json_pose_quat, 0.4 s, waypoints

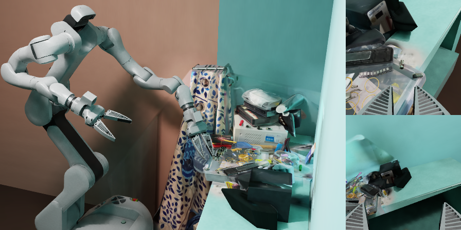R 344 -265 301, 92 1 -38, -10 -96 -28, 119. L 653 5 111, 52 -41 -74, -76 -63 -18, 34. Camera 1074 -1599 916, -33 88 -34, 94 35 0
{"right": {"position": [0.344, -0.265, 0.301], "rotation": [0.088, -0.823, 0.122, -0.548], "gripper": 0.119}, "left": {"position": [0.653, 0.005, 0.111], "rotation": [0.069, 0.831, -0.426, 0.351], "gripper": 0.034}}

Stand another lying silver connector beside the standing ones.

{"left": {"position": [0.659, -0.029, 0.110], "rotation": [0.103, 0.856, -0.399, 0.313], "gripper": 0.036}}
